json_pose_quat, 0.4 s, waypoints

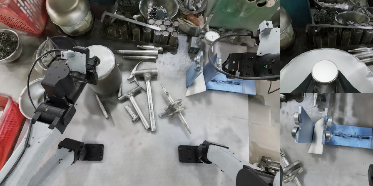R 274 -303 307, 46 2 -89, 1 -100 -2, 98. L 335 185 234, 92 -20 -34, -22 -98 -1, 23. Camera 53 -2 730, 30 2 -95, 2 -100 -1
{"right": {"position": [0.274, -0.303, 0.307], "rotation": [0.011, -0.971, -0.001, -0.237], "gripper": 0.098}, "left": {"position": [0.335, 0.185, 0.234], "rotation": [0.058, 0.812, -0.094, 0.573], "gripper": 0.023}}

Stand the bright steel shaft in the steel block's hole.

{"right": {"rotation": [0.011, -0.971, -0.002, -0.238]}, "left": {"position": [0.336, 0.185, 0.241], "rotation": [0.062, 0.806, -0.091, 0.582], "gripper": 0.052}}
